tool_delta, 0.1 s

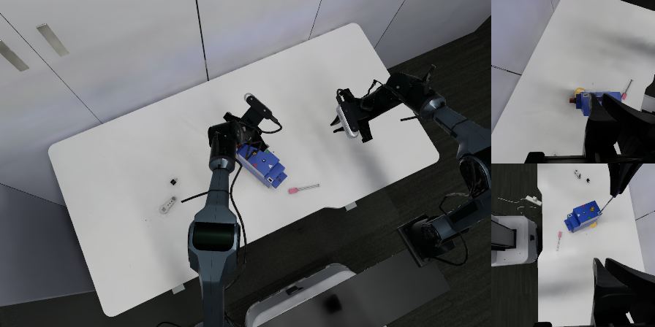R 270 961 371, -46 88 -8, -40 -12 91, 15. L 49 1017 378, 34 86 37, 74 0 -67, 14. Camera 1229, 2 96 27, 100 -2 0

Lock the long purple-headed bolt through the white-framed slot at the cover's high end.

R500500500500500500501 L490500517500500500486
